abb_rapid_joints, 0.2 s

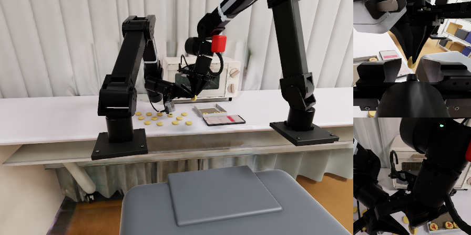R joints 32 109 75 -51 -17 2, 272 -8 115, -11 27 -96, -50 82 29, 8. L joints -17 146 94 -91 69 -47, 277 2 111, -52 -84 -17, -85 47 24, 43. Camera -470 174 352, 91 -14 -40, -15 -99 0
T_ROB_R: MoveAbsJ [32.4,108.7,74.7,-51.2,-16.6,2.5], vmax, fine, tool0;
T_ROB_R: g_MoveTo 8.2;
T_ROB_L: MoveAbsJ [-17.3,145.8,93.8,-91.5,69.2,-46.6], vmax, fine, tool0;
T_ROB_L: g_MoveTo 43.2;

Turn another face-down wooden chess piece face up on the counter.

T_ROB_R: MoveAbsJ [32.6,108.4,74.4,-50.9,-16.1,-32.9], vmax, fine, tool0;
T_ROB_R: g_MoveTo 4.7;
T_ROB_L: MoveAbsJ [-17.3,146.0,93.9,-91.5,69.2,-46.4], vmax, fine, tool0;
T_ROB_L: g_MoveTo 44.3;
